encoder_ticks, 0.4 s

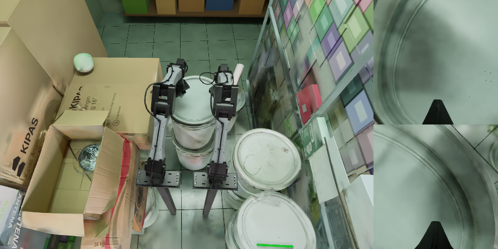R joints -4 138 106 -49 -6 40, 493 -152 958, 16 9 -98, -68 -71 -18, 0. L joints -8 144 121 -62 1 -42, 497 58 975, 9 -4 -100, 55 -83 8, 0. Camera -314 -40 2060, 49 4 -87, 5 -100 -2
2001,3615,3254,1486,1981,2509,0,1956,3681,3420,1341,2062,1567,0

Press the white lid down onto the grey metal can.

2059,3752,3461,1391,2025,2526,0,1941,3780,3500,1376,2050,1487,0
